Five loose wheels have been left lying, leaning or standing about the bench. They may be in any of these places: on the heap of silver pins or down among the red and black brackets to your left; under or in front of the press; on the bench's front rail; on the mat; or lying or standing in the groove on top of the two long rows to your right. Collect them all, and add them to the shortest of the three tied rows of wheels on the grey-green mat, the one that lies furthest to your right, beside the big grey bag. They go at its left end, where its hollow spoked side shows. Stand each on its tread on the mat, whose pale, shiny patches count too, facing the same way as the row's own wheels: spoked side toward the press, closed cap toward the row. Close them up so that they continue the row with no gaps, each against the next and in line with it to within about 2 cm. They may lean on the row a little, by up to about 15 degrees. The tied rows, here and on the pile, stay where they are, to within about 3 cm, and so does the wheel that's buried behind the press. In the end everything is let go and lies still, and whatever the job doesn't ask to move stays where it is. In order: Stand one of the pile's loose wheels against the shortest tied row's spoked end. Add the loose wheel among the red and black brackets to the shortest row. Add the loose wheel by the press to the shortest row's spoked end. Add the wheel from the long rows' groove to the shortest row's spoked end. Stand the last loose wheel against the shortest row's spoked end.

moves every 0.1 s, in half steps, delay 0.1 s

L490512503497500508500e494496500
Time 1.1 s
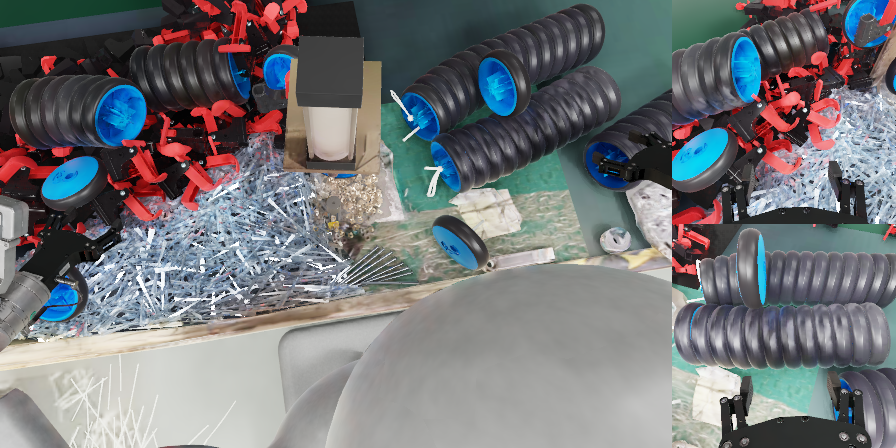C575 R614678332461560570587498550071e609662216 L404674299520555581597501475070e434658185

L461540509490498527500e480486496
L429572512484500555500e462474495
L408584517480506577500e448462494
L408580519479516587500e438452495
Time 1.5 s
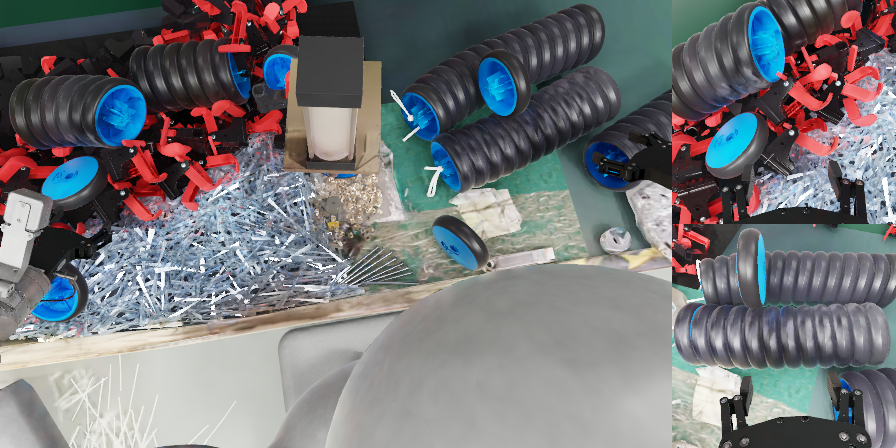C575 R614678332461560570587498550071e609662216 L390685302497566575590534474070e428653184

L422564524483528591500e436444499
L450548526487538585500e442444501
L480538525490544571500e450448504
L501532518494540554500e461458505
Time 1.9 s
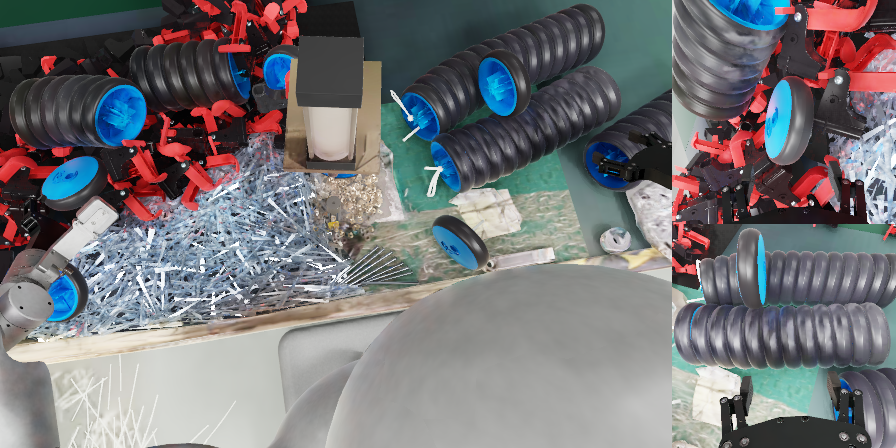C575 R614678332461560570587498550071e609662216 L378693308475563574551573455070e418645184

L506524506496526530500e478472502
L504514498497510510500e490488501
L500504498
hold
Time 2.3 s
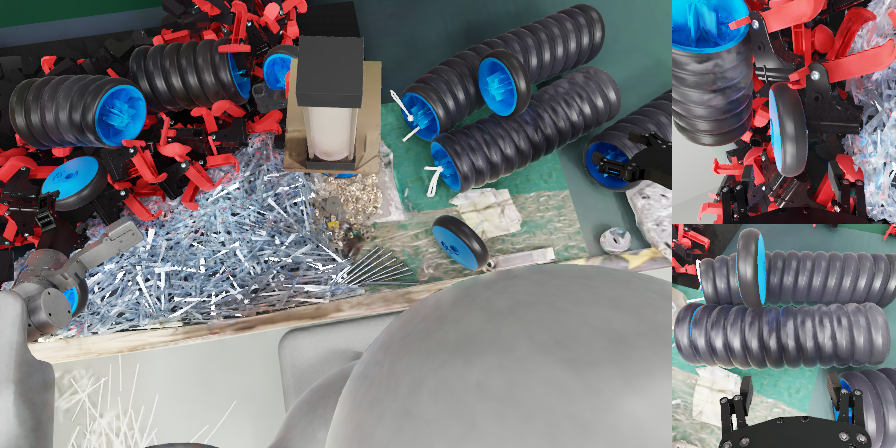C575 R614678332461560570587498550071e609662216 L379697310474559576529580448070e413640185

hold
hold
L495512510498500502479
L490522521498502502479
L488524531498502502485
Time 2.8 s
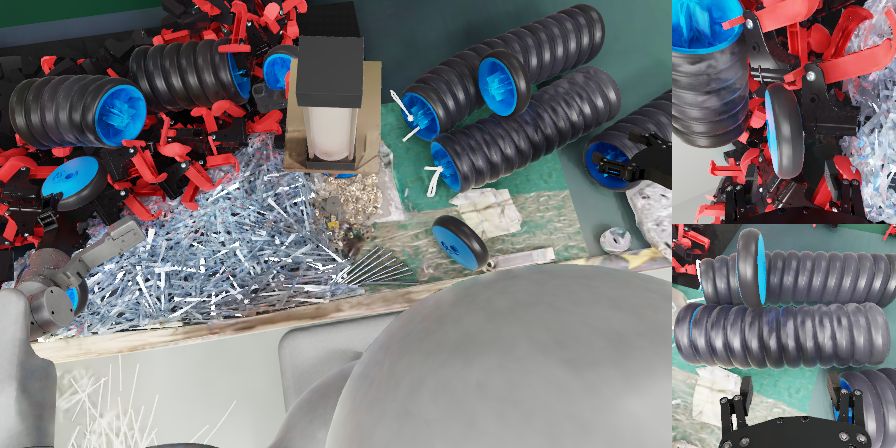C575 R614678332461560570587498550071e609662216 L378699311474560576528580447058e413640186

L485524535
L487520533
L490516527
L494514520
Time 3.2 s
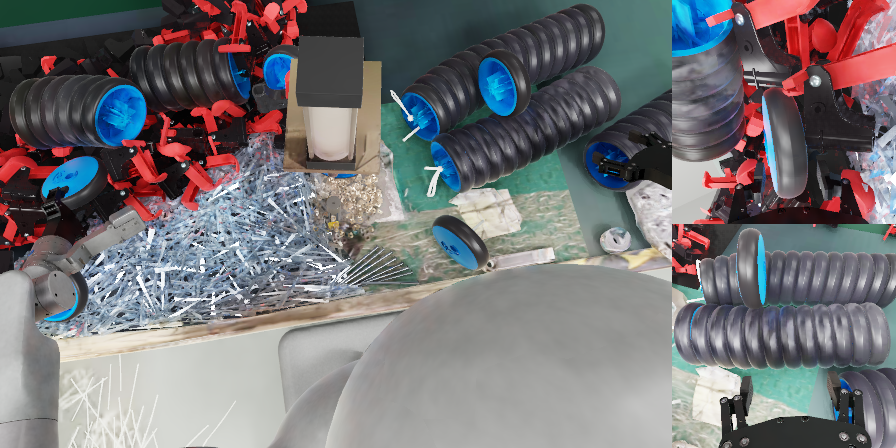C575 R614678332461560570587498550071e609662216 L376704317474561575527579445049e412643193

L497512516
L497508514
L497506512
L497506510
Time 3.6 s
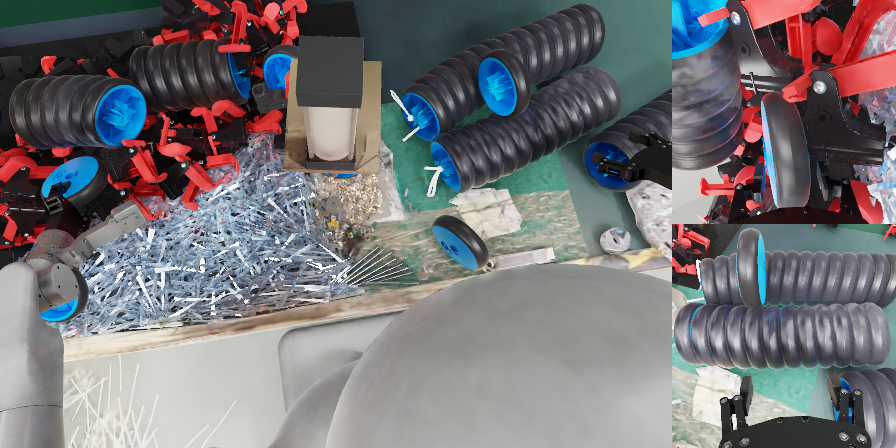C575 R614678332461560570587498550071e609662216 L375706319474560575527579446049e412645196

L497508510
L499506508
L500504506
L500502504500500500467
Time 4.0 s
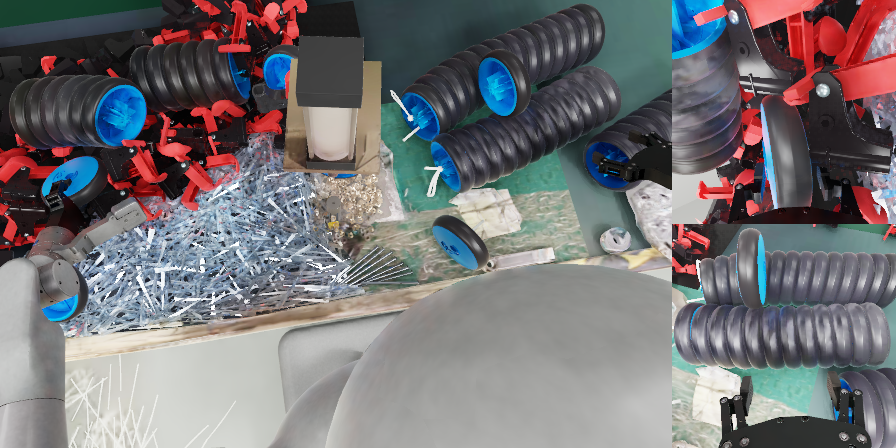C575 R614678332461560570587498550071e609662216 L374707321474560575527579446049e412646198

L500500502500500500467
L500500500500500500477
L502504498500500498482
L502504498500500498482
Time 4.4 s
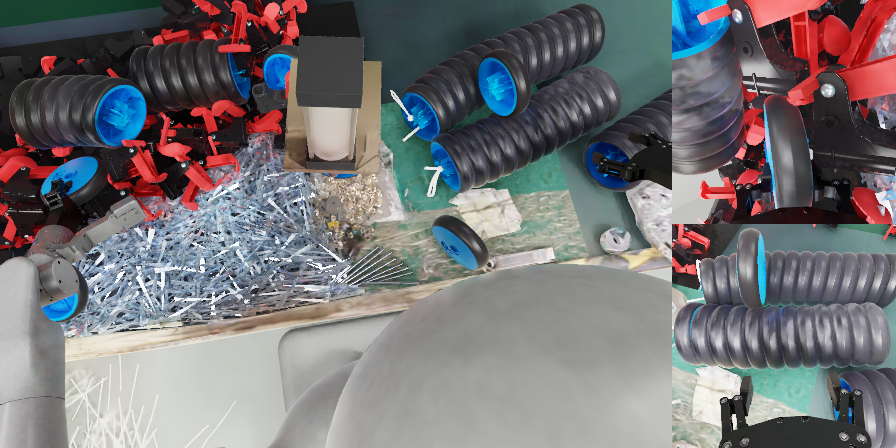C575 R614678332461560570587498550071e609662216 L374706321474560576527580446034e412646198

L502504498500500500483
L504490496
L505476492
L507452485
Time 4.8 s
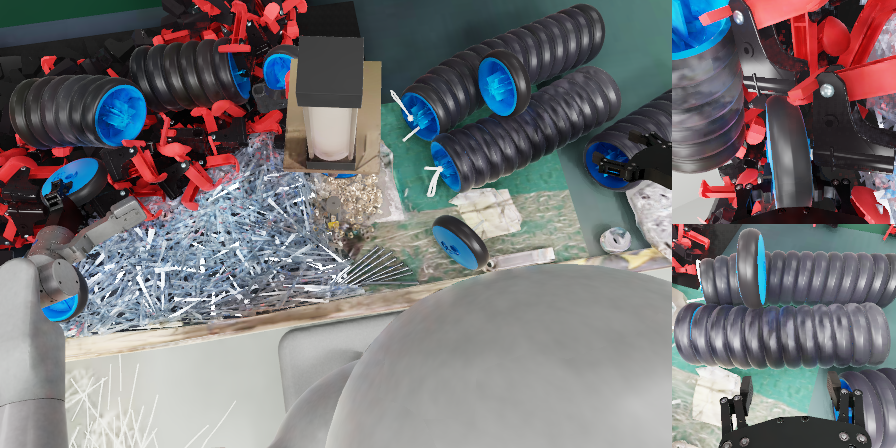C575 R614678332461560570587498550071e609662216 L375705320474560575527579446030e412644196

L508434477500500500486
L508430469500500500486
L511436465502500502486
L508452471
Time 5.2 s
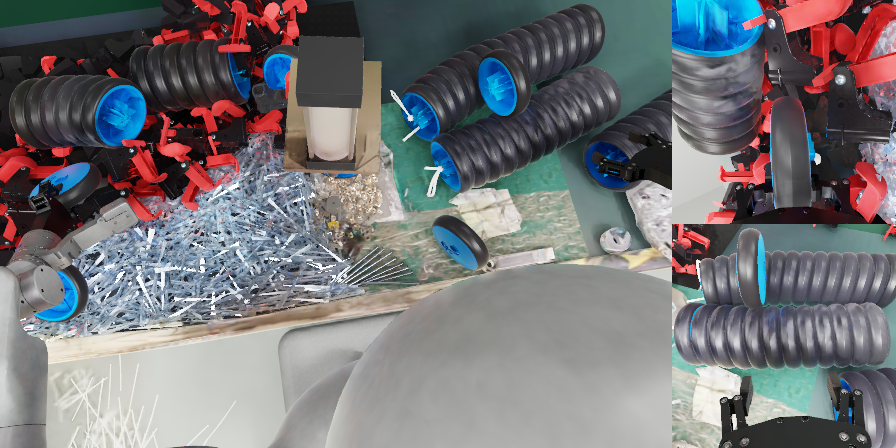C575 R614678332461560570587498550071e609662216 L377694315474561575528579446030e411640190

L508468481
L503482492
L500490500
L498494502
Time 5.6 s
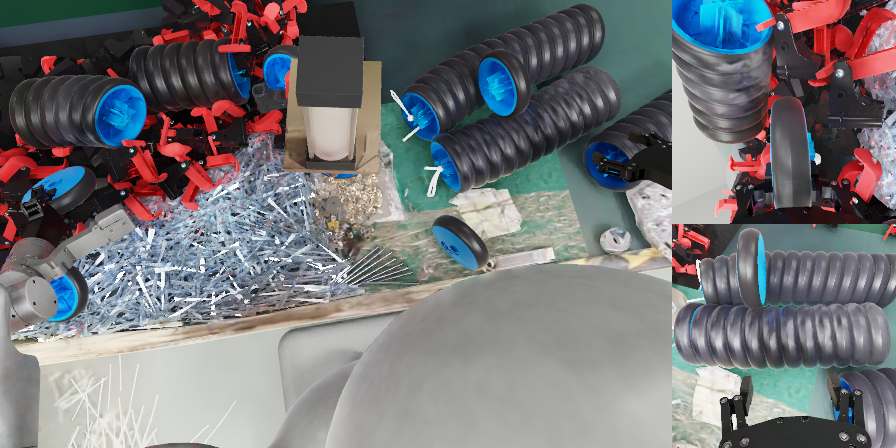C575 R614678332461560570587498550071e609662216 L378689312474560575528579446030e411637186

L498494502
L500496502
hold
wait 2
R476496500502494498483 L521492484496506494490
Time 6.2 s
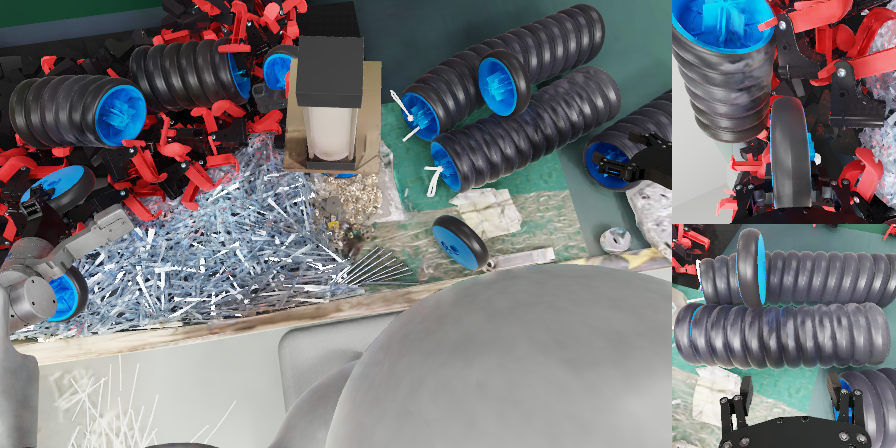C575 R614678332461560570587498550071e609662216 L378689312474560576527580446030e411636185

R452490500506488496483 L543486465495512488490
R438490497506484494488e516486479 L552486454493516485490
R438492495506484494500e526478474 L554490450491516483490
R442496493505484492500 L550488454493514483490
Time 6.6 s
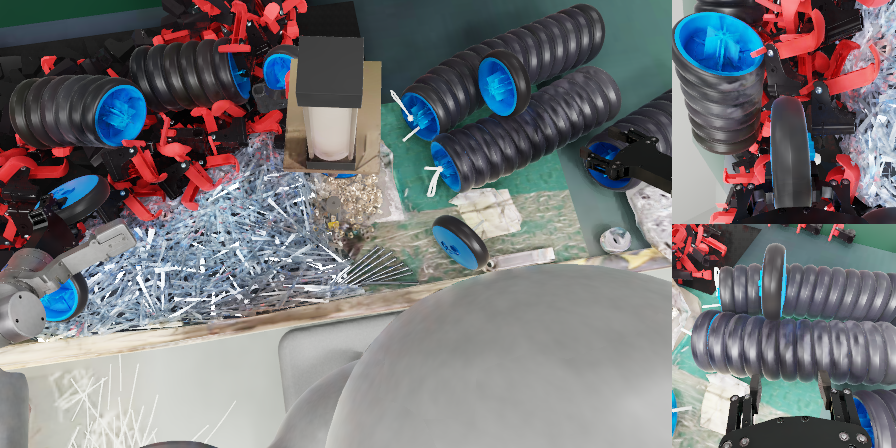C575 R605675332457558569582494557055e609662214 L387686306487565575529575441030e413634180

R440496493504484494500 L554488456493514485490
R438494495506482496500e519484489 L557490458493514485490
R436494493506482496500e525480490 L559490459493516483490
R460500493502488494500 L536494473497510490490
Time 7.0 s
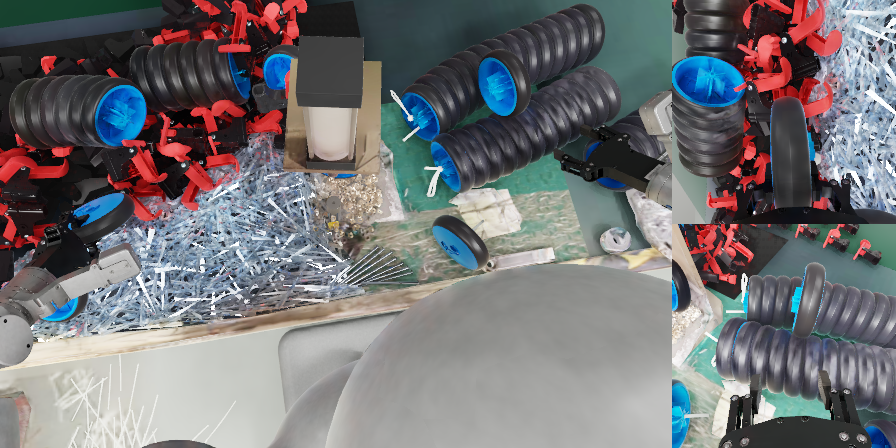C575 R593674331451556566575489565055e612659211 L399683297503569572530568434030e416632173

R456498493504488496500 L538496479497510492490
R444498492506484496500 L558496474495514488490
R435498489506480496500e514488497 L566494471493516485490
R458500493504488498500e518486497 L542498479495510492490
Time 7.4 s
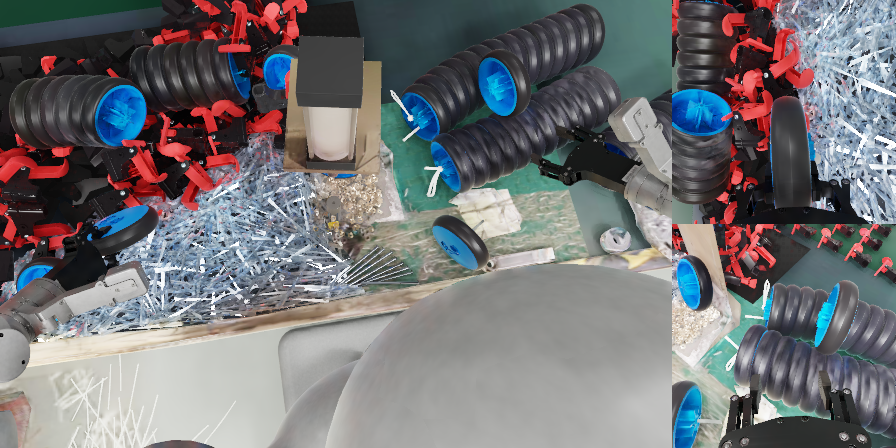C575 R581673330445555563566484573055e614657210 L411681291518571568529563428030e418631170

R459502489504488498500 L543500485497510492490
R445504486504484498500 L561500485495514488490
R435504483506480496500 L574500484495516488490
R459500491506486498500 L547502488496512494490
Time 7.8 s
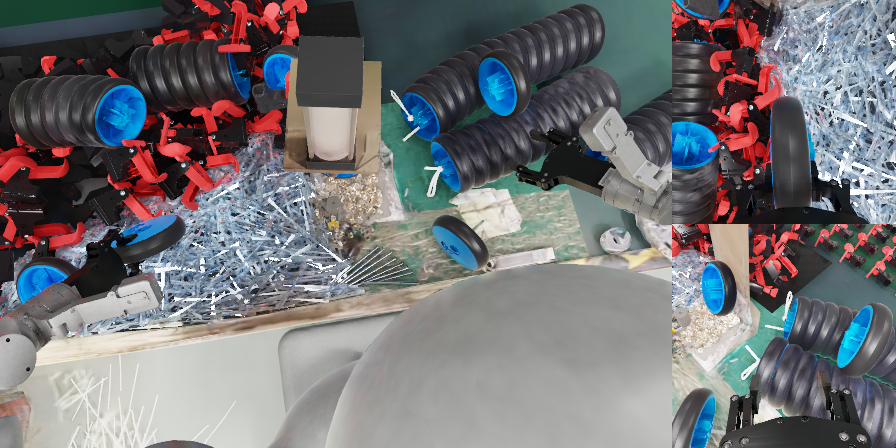C575 R572673327440554559559481578055e616656210 L420681289527571565528559424030e418630169

R459502489506488498500 L549504492497512492490
R447506486506484498500 L565506495495514490490
R435508479506480500500 L577504496495518490490
R459504489504488500500 L548502498496512494490
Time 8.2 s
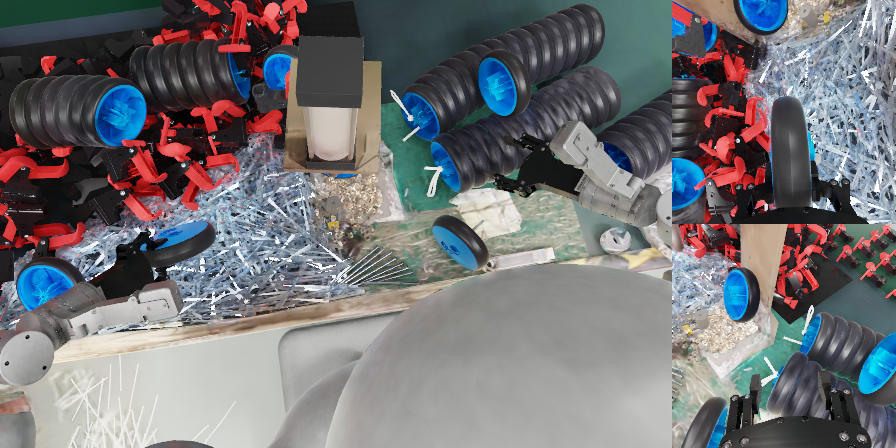C575 R562674325434552554550477583055e616656210 L432681288538571560524555420030e417630170

R461506487506488500500 L548504500496510494490
R449510480508482501500 L564508503495514492490
R442514475506480500500 L574508506497516492490
R463510485504488500500 L548504506498510496490
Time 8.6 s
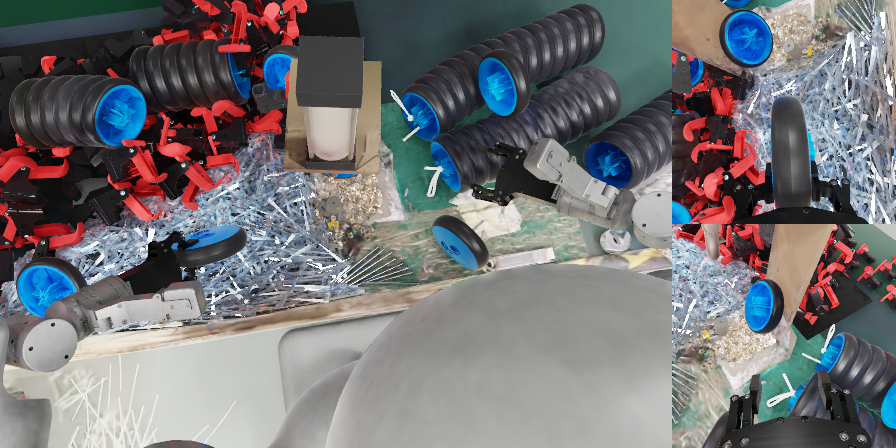C575 R551677320427549548539473588055e616657211 L446683288548570553518551416030e413629175

R463510483506488502500 L550506506496512496490
R454516476508484503500 L563510511496514494490
R444522472506482502500 L571510514496516494490
R465516481504488500500 L545506510496510496490
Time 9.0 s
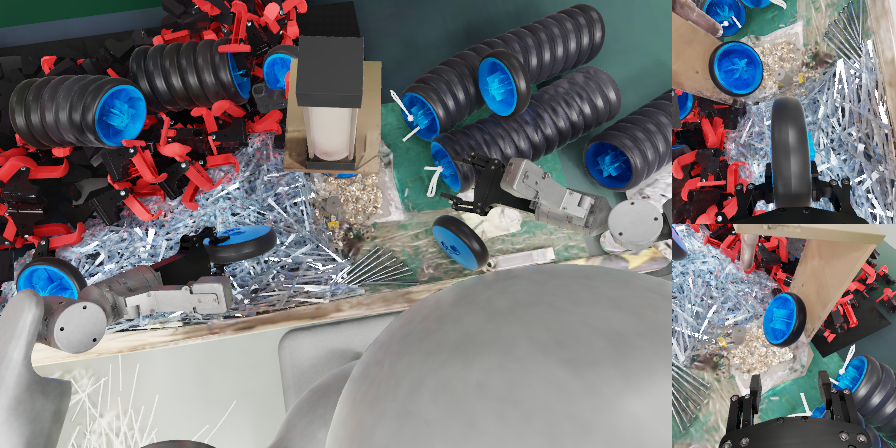C575 R543679317422546543531469590055e615657211 L456684289554569548514549414030e409628181

R465514481506488502500 L543508513498510496490
R456520474508486503500 L557514519496510496490
R448524468506484504500 L567514521496514496490
R466516479504488504500 L545506518498510496490
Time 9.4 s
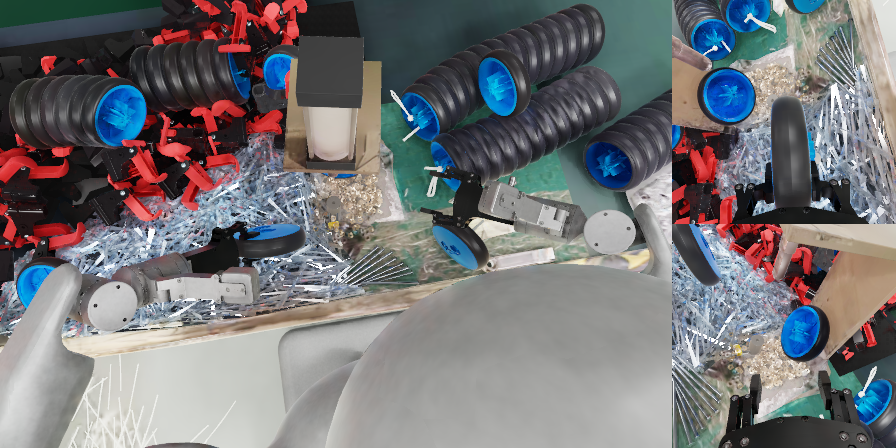C575 R535682312418544537523465591055e614657211 L467687292560569541508546412030e405629190

R469516482504490502500 L545508520498508498490
R462520477506486502500 L556514524498510498490
R456522472506484504500 L566510527498512494490
R471514484506490502500 L546506522498508496490
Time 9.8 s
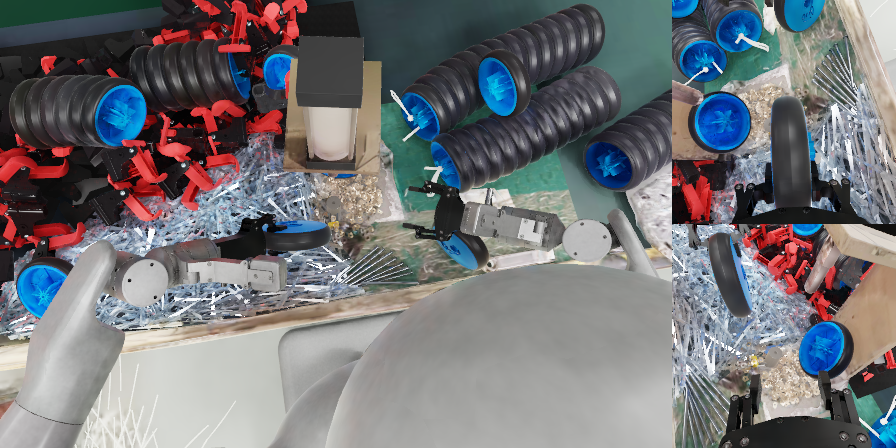C575 R527686306414541530514463592055e613658211 L478689296564569535502544410030e406637199

R475512486504492502500 L539506519498506496490
R475512484504492502500 L537508515498506496490
R477512486504492502500 L535506513498506498490
R481510488502494502500 L527506512498506498490
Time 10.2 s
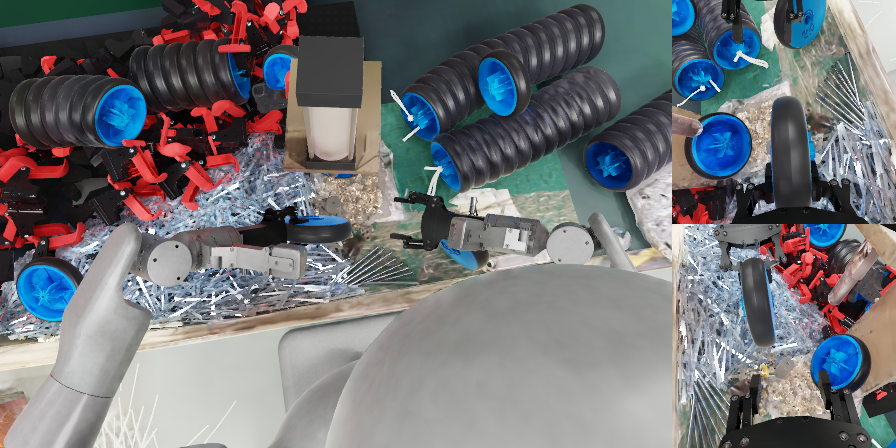C575 R522689303411538526509460591055e612659212 L485691299567568531499543410030e410645206

R485508493502496502500 L523504510
R488504495 L517504507500504498490
R490504495502498502500 L514504505
R492504495 L512504505
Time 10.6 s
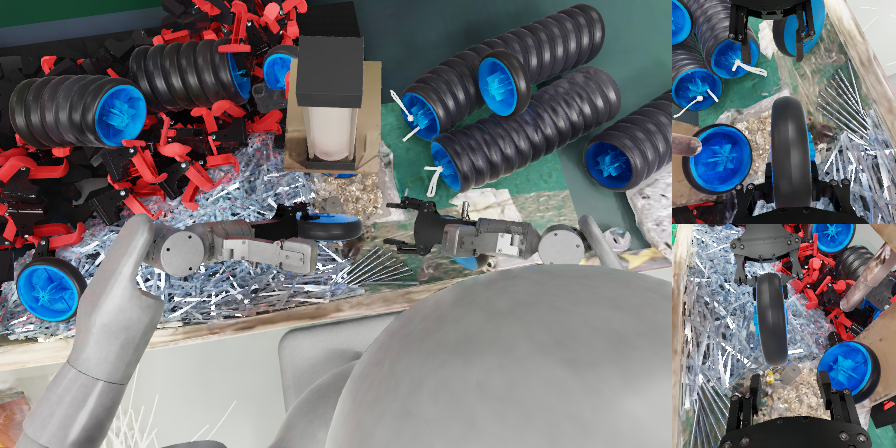C575 R520690301410537523507459591055e611660212 L489692301569567529497542409030e412648210

R492504495502496500500 L512502503
R490504495 L512502503498502500490
R492504495 L512504505e499500516
R492504495502498502500 L512504505500502498490e499498516
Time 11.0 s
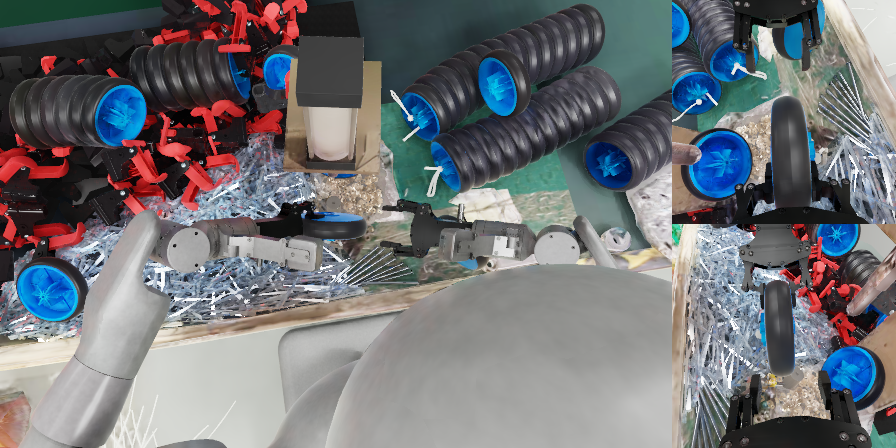C575 R518691300410537522505458591055e611660213 L492692301569567528496542409030e413649211

R494502498 L506502502
hold
hold
hold
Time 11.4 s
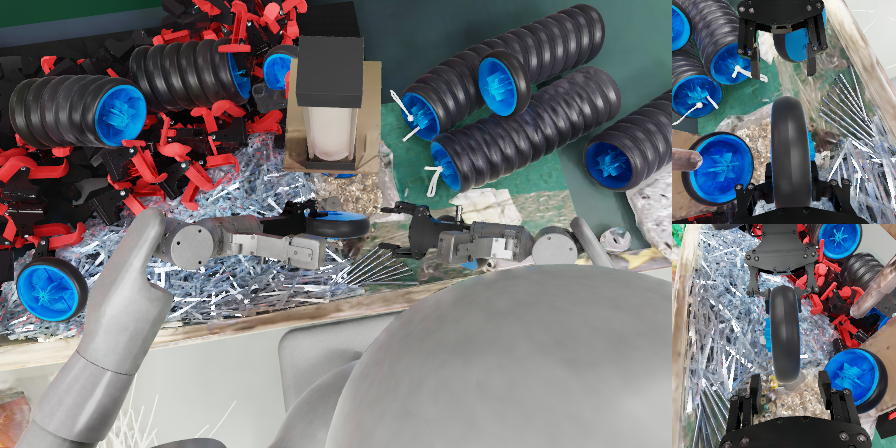C575 R518691300409536522505457590055e611661213 L493692302569567527496542409030e413649213

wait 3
R486502501
R474506500498500500500
R464506501
R463506505
R476504504
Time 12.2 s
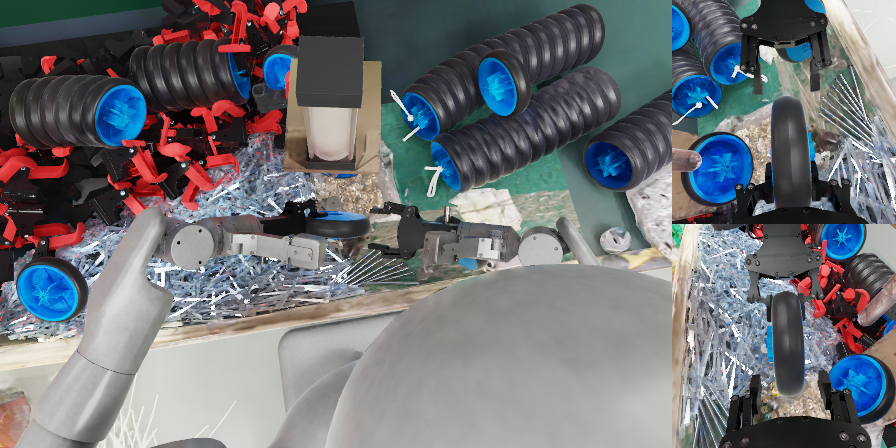C575 R512693300409536521504458591055e608662214 L493692302570567527496542409030e413649213

R480504504
R482508505
R482506505
R486506505
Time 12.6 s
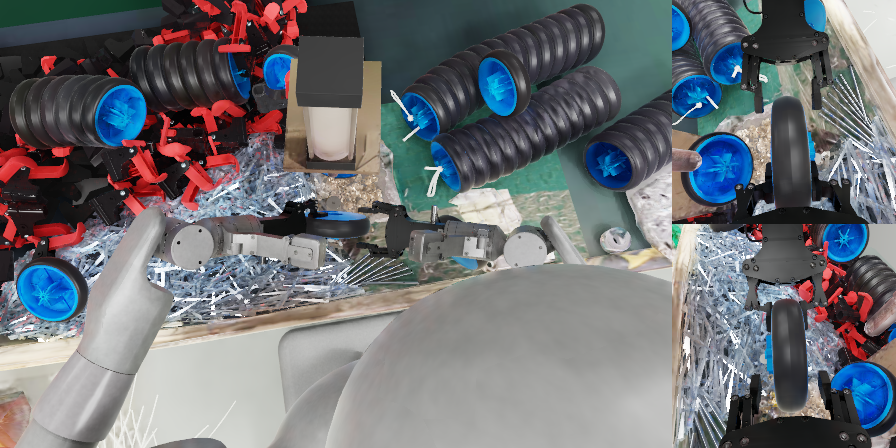C575 R508694301409536521505458591055e605664215 L493692302570566527496542409030e413649213

R488504503
R490504503
R490504503
R492502503
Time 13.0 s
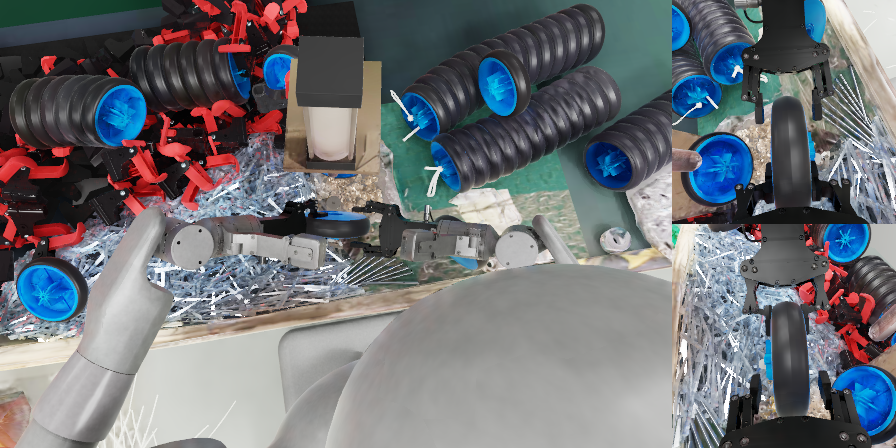C575 R505695301409536521505458591055e603665216 L493692302570566527496542409030e413649213

R492502501
R492504501
R496502502498500500462
R500500502498500500462
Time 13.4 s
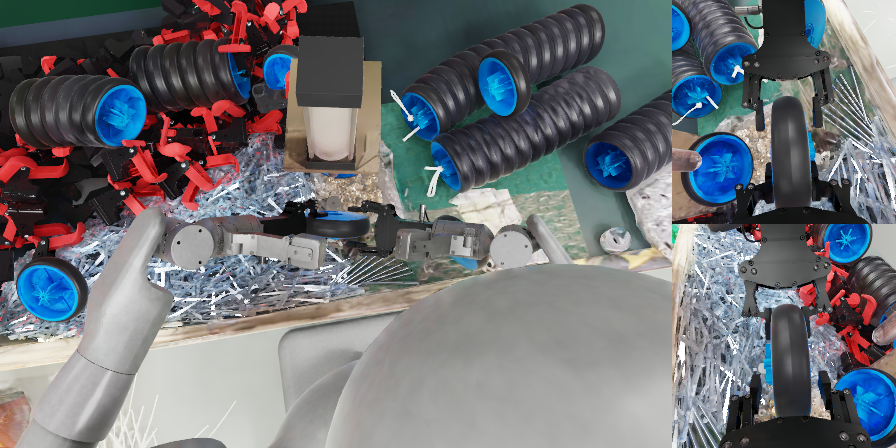C575 R504696301409536521505458591049e603666217 L493692302570566527496542409030e413649213

R500500500498500500473
R500502500498500500487
R500502500500500500487
R500500500500500500487
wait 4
L500500500500500500523
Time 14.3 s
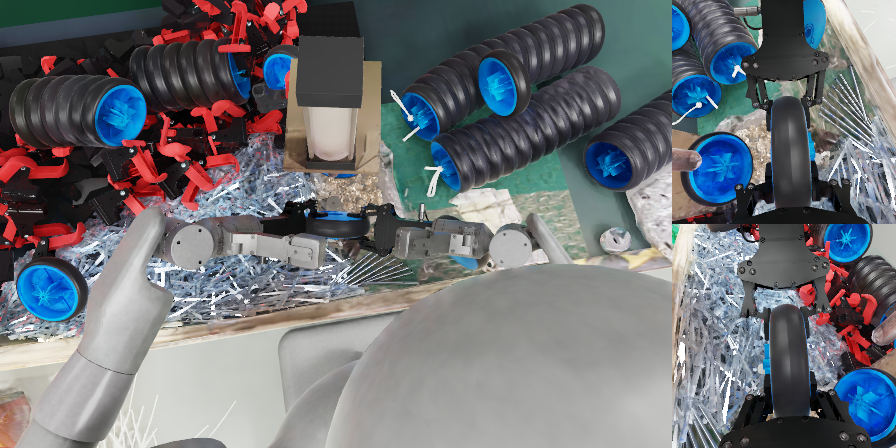C575 R504696302409536521505458591031e602666217 L493692302570566527496542409030e413649213

L500500500500500500523
L500500500500500500519
L500500500500500500505
hold
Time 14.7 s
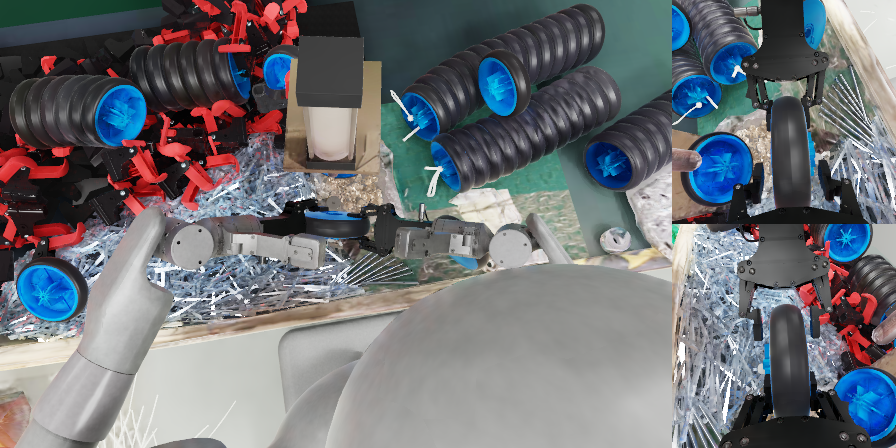C575 R504696302409536521505458591031e602666217 L493692302570566527496542409052e413649212

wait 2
L483484493
L465468487
R520490506496504498490 L445466482500496502500
R539480513492508497490 L440468477500492502500
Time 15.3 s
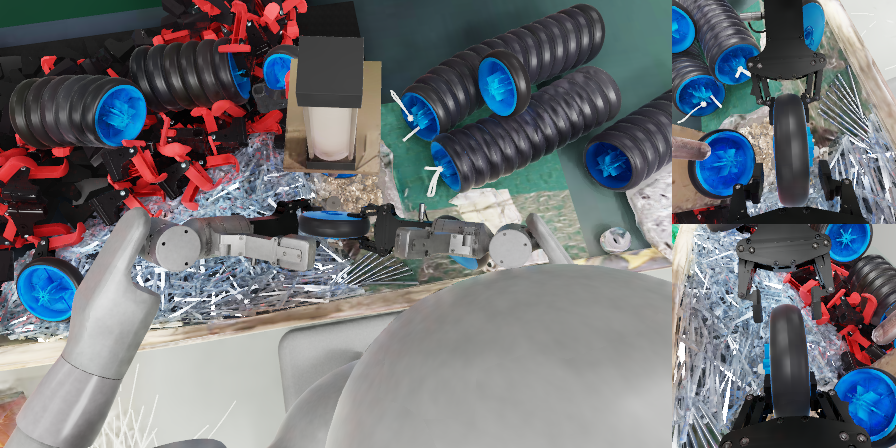C575 R504695302409536521505459591031e603666217 L488688300570566528496542409052e410645210

R537482513494508498490 L451480480500494502500
R541482511494510498490 L450492476498488502500
R551476514490512495490 L440494473498480502500
R549480514492512495490 L442500471498480504500
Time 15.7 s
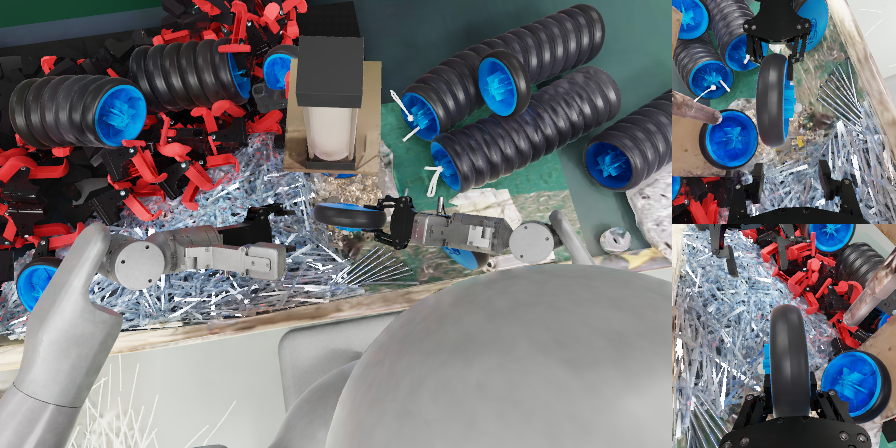C575 R513690305412540526511465593031e606664215 L476682296567566535506543410052e404634201

R553478512492512495490 L462506475498486502500
R563478513488514495490 L474508480498490502500
R569474515491516493490 L475508484498492502500
R541486509494510496490 L487506489
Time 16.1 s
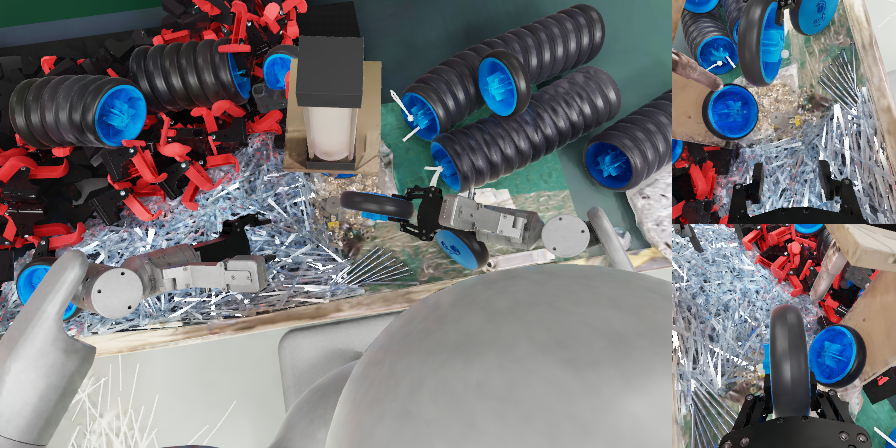C575 R525685308416544532520471594031e609661212 L470683293563567540513542410052e402625193

R542490505494510496490 L487506491498494500500
R560486509490514495490 L481504490498492500500
R573482512491516493490 L477504488498490500500e504484474
R546490506494510494490 L487502491500494500500
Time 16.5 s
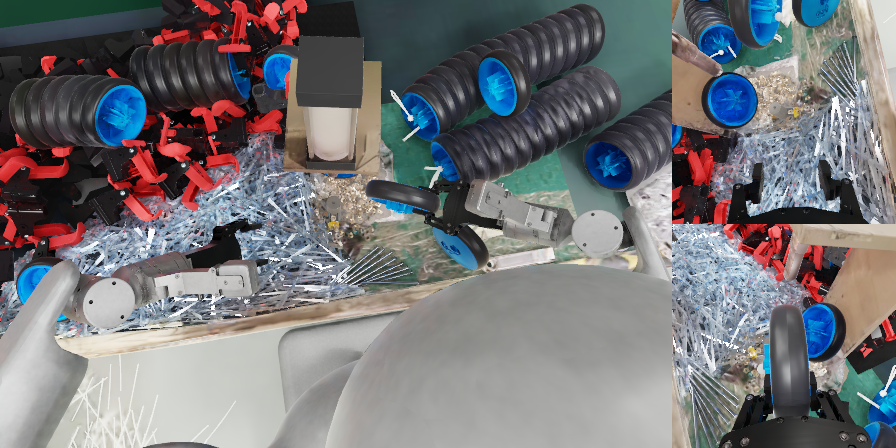C575 R534683310420548536526475593031e611659210 L467683291561567543516542411052e402623190

R548494504494510494490 L489504489500494500500
R564494505492514493490 L483504491500490500500
R576494506491518491490 L479506488498490500500
R546498502494510494490e523478488 L487504491498494500500
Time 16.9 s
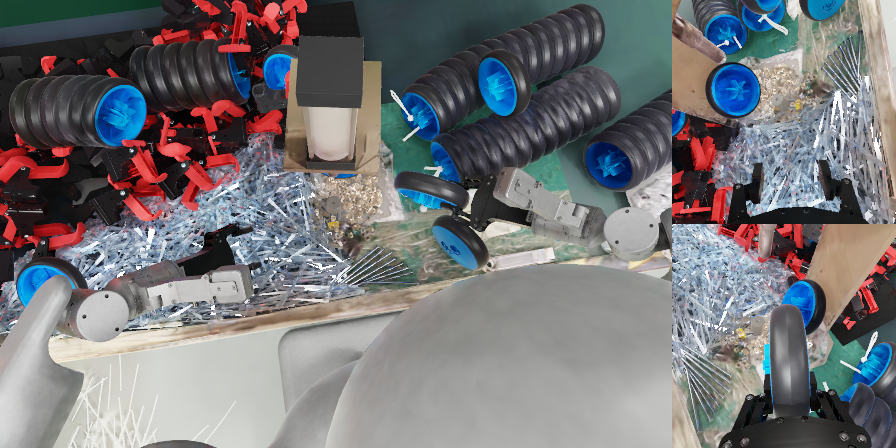C575 R546681311426553540534478592031e614656207 L464684290558567546521542412052e404623185

R546504500494510494490e523476486 L485504493500494500500
R564510499493516491490 L481504490500492500500
R576512500491520489490 L479504488498490500500
R546506500494512494490 L487502491498494500500
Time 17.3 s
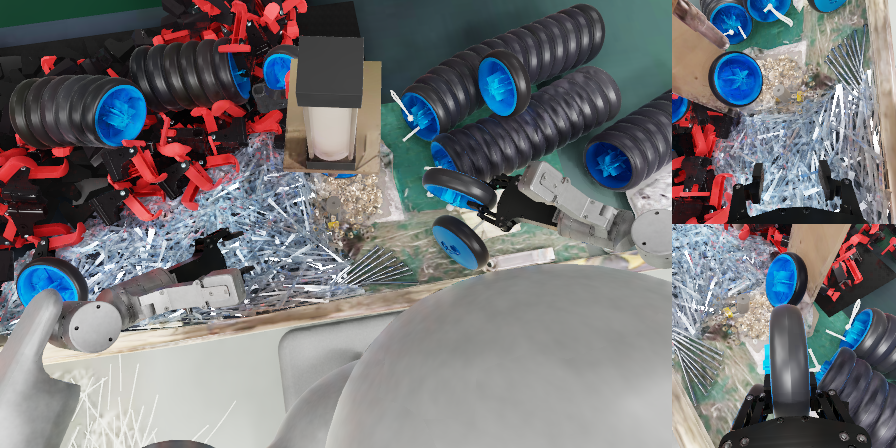C575 R557682312433559545542480589031e617652204 L460684288556567549526542413052e407624181

R544510497492512493490 L487504493500494500500
R558516497491516493490 L481504490500490500500
R572522498491520491490 L477504488500488500500
R546516498492512493490e513480487 L487504491498494500500
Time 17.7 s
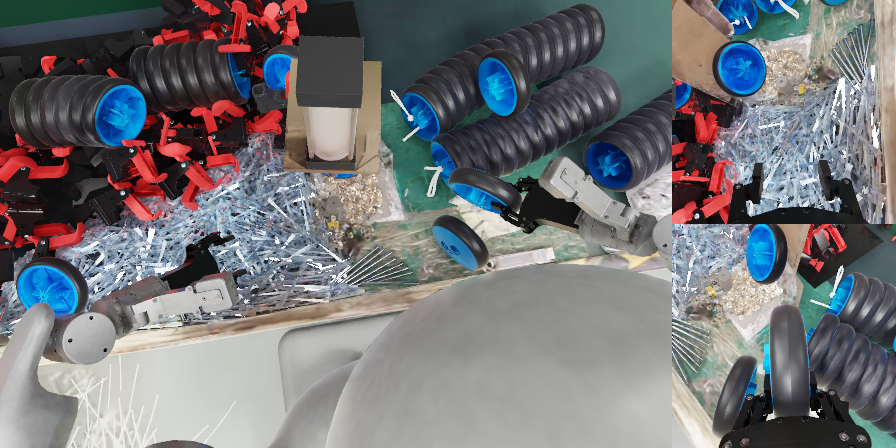C575 R568684312441565548550482585031e618650201 L457684287553567552531542415052e410624176

R544520497492512493490e515482491 L489504493498496500500
R560528499491516491490 L483502493500492500500
R572534500489522491490 L479504490500490500500
R546522500492514493490 L489502491
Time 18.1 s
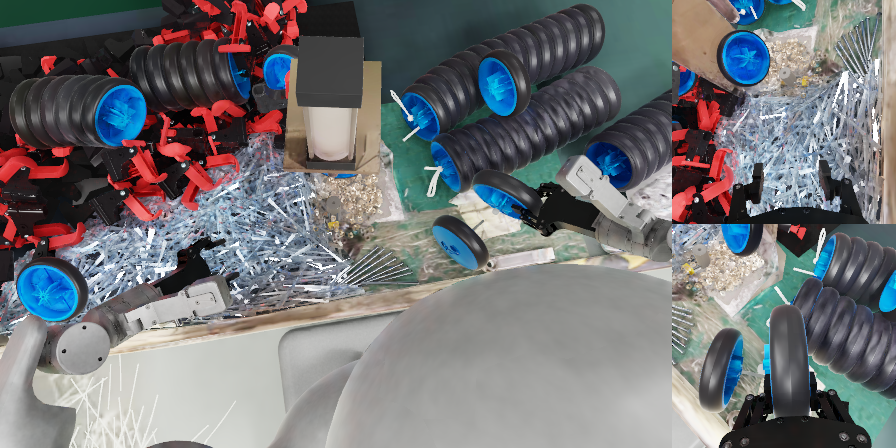C575 R579689311449570550558485580031e619647198 L453685285551567555535542416052e413625173

R546520504494514494490 L489502493500496500500
R560526509492518493490 L487502493500494500500
R571532512491522491490 L483504491498492500500
R543518509494514494490 L489504493
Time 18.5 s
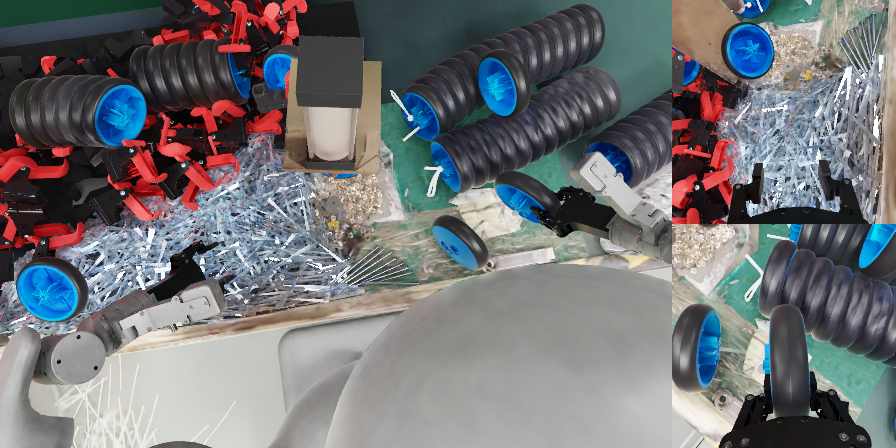C575 R590694312459575551566486574031e619647198 L451685284548566557539542418052e415625170

R543514515496512496490 L489504493500496500500
R558520523494518494490 L485504493500494500500
R572522528493522491490 L483504491498492500500
R543510519496512494490 L486502495498494500500
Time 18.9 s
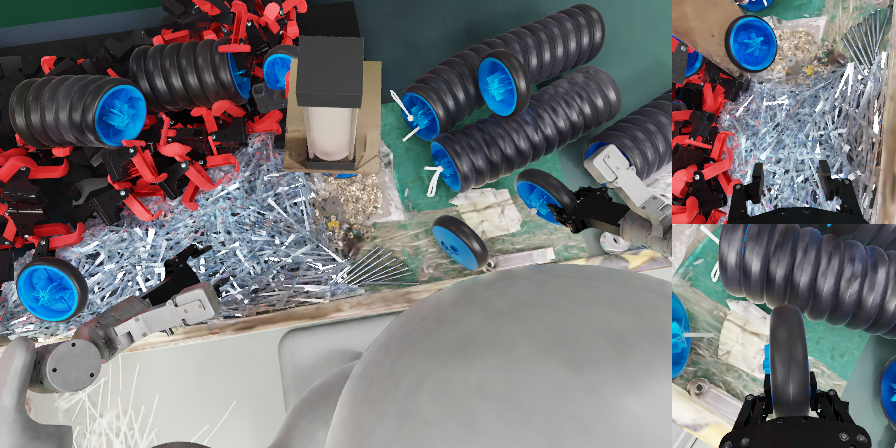C575 R600699315468579551574487566031e620648200 L449685283547566559542542419052e417625167

R538508523498510496490 L490502495500496500500
R546512528498514496490 L492502495500496500500
R548514528498514494490 L492504495
R531508518498508496490 L494502498
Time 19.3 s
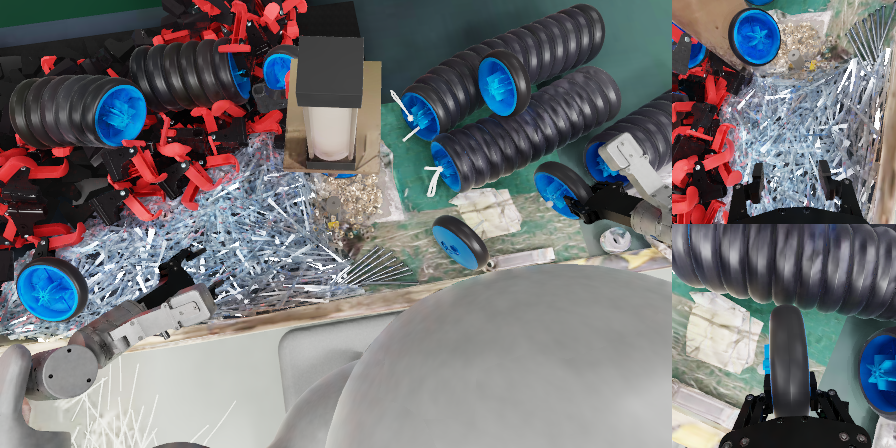C575 R610702320476582553580486559031e621649204 L447685282545566560544542421052e419625165

R523506516498508498490 L492502497500496500500
R523506516498508496490 L492502495
R523504516498506496490 L494502496
R519502514498506498490 L496502498
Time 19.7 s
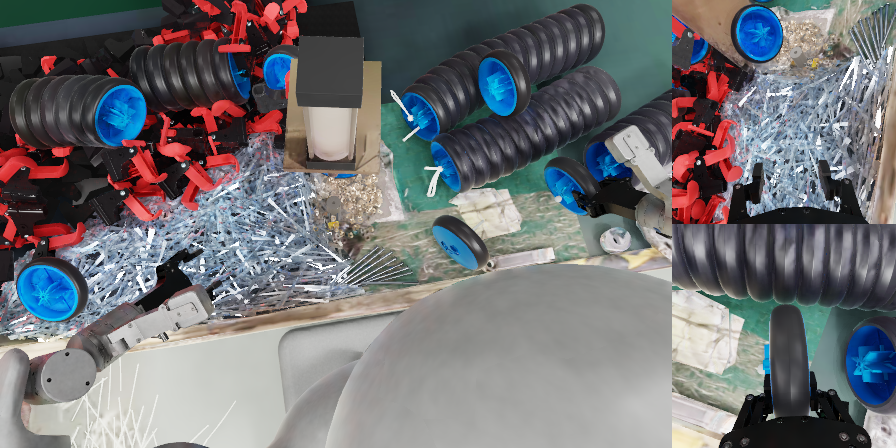C575 R614703322480583552582485555031e622650207 L446685282544566561545542421052e420625165

R517502511 L496502498
R511502509 L496502498498498502500
R509502507500502498490 L494504498
R509500507 L496502496500498500500
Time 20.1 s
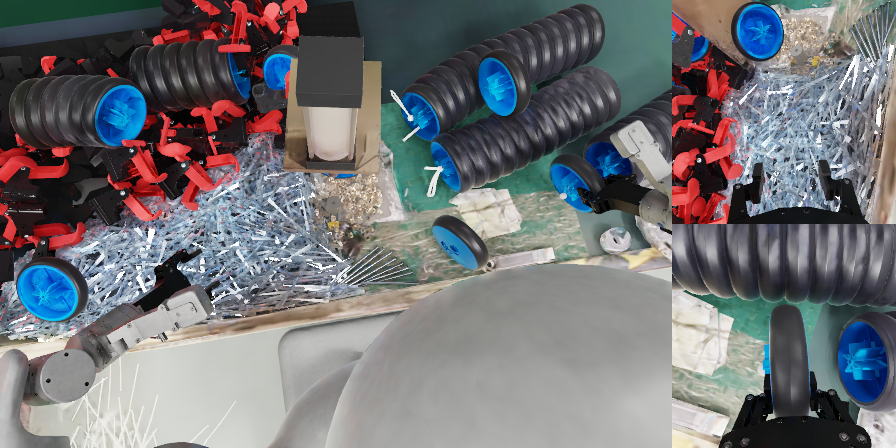C575 R617704323482583552583485553031e622650209 L445686281543567561546542422052e420625164

R511502507500504498490 L494502496
R511502507 L492502497
R509502507 L492502497500496500500
R506500504 L496502498
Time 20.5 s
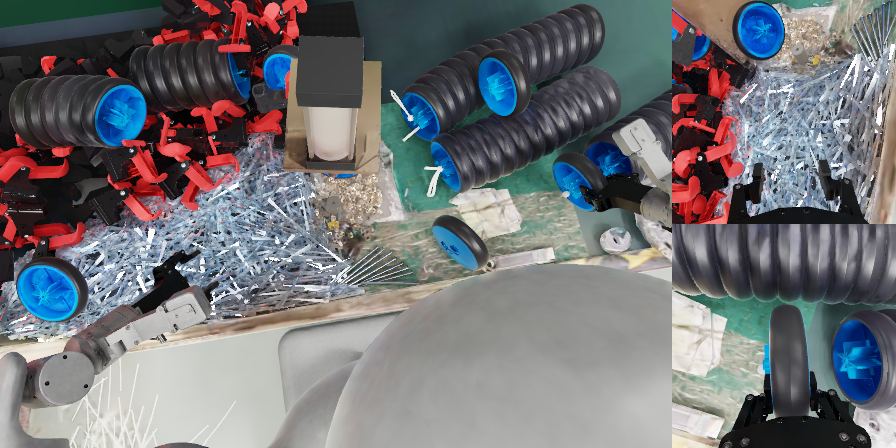C575 R619705324483584552584485552031e622651210 L445685281543566561546542422052e421625164

R502498504
hold
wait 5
R513506507
R527512514
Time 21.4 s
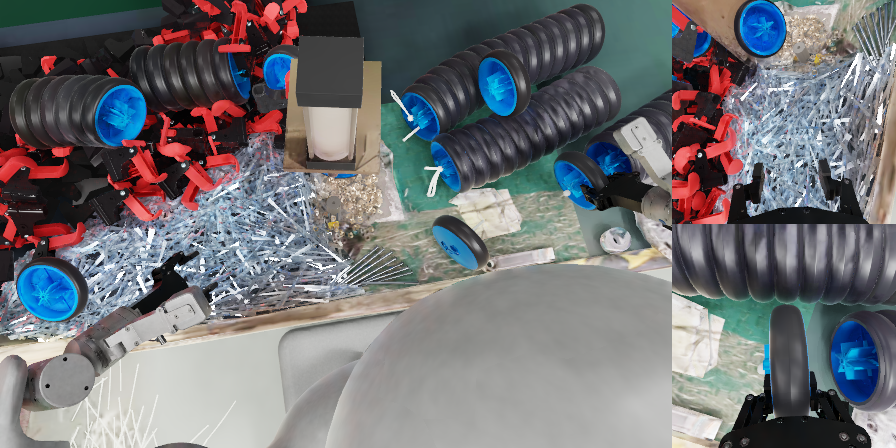C575 R619705325484584552584484552031e623651211 L444686281542566562547542423052e421625163

R536516521500502500490
R538518525
R534516523
R529512518
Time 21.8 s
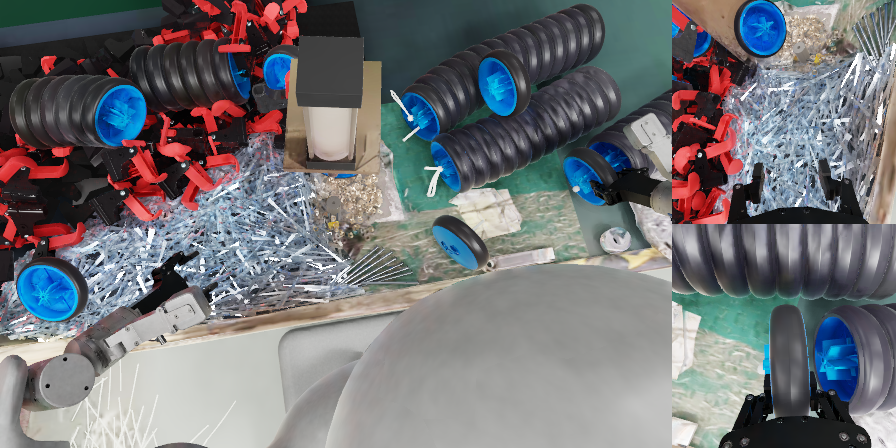C575 R627709329484584552585484551031e624651215 L444686281542566562547542423052e421625163

R519512514
R511512509
R504508504
R502504502
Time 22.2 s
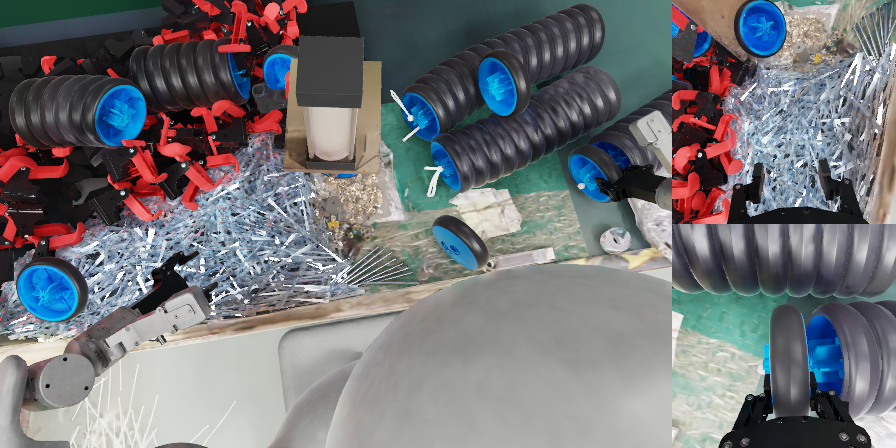C575 R630711331484584552585484551031e625651217 L444686281542566562547542423052e421625163

R500502502502500500514
R500500502502500500509
R498500500500500500507
hold
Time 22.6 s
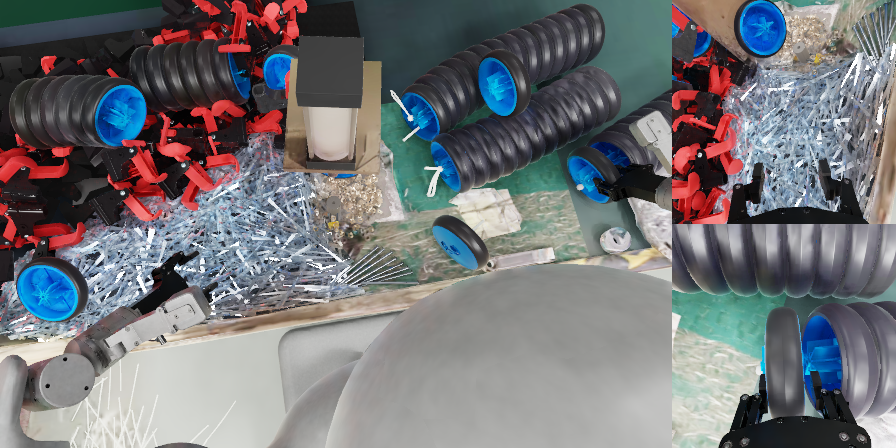C575 R631711331484583553585484551039e625651218 L444686281542566562547542423052e421625163

hold
hold
R498496498502508496500
R498492496507516491500
R497490492509522485500
